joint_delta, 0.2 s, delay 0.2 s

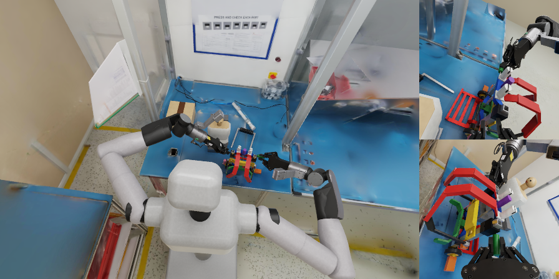R joints -67 60 65 -120 33 -30 53, 322 -256 192, 49 79 -36, 69 -10 71, 12. L joints -85 40 83 -105 -95 47 -22, 350 -90 183, -12 -81 -58, -91 -13 38, 21. Camera -199 -34 1173, 52 3 -85, 7 -100 1

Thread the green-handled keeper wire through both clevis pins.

R501499498496493498493513 L500507500497505500493499
